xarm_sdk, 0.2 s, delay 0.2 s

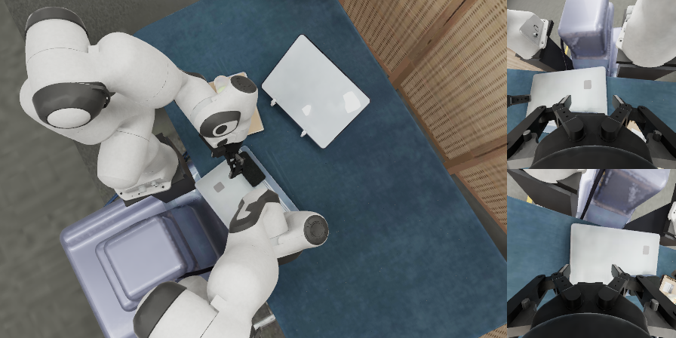R 234 -97 65, -22 19 -96, -24 94 24, 85. L 189 131 86, -39 -32 -87, -20 95 -26, 85. Camera 157 -130 1369, 8 16 -98, 89 -45 0
right.set_servo_cartesian([233.9, -97.1, 65.2, 165.8, -9.4, -163.1])
right.set_gripper_position(850)
left.set_servo_cartesian([188.9, 131.0, 86.1, -163.5, -25.4, -175.4])
left.set_gripper_position(850)

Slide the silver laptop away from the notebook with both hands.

right.set_servo_cartesian([230.5, -109.7, 64.2, 165.0, -9.9, -164.9])
left.set_servo_cartesian([187.1, 129.4, 70.1, -163.5, -25.3, -175.5])
left.set_gripper_position(846)
